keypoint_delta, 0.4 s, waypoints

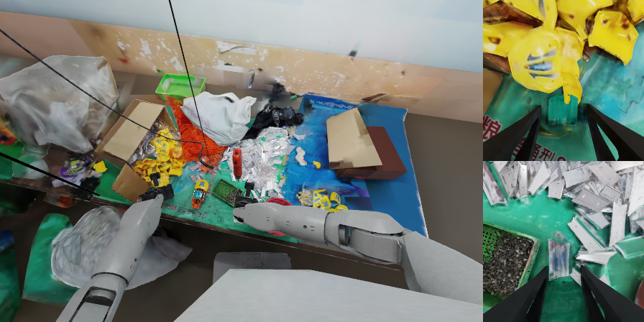R 20 963 243, 10 91 41, 97 0 -23, 45. L -402 964 298, -13 89 45, 96 0 28, 61. Base. Head 0 64. Camera 978, -1 90 44, 100 1 0

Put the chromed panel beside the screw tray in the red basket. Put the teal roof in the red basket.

R499502500516500497482501506 L497500500482501494515500504 B500500500
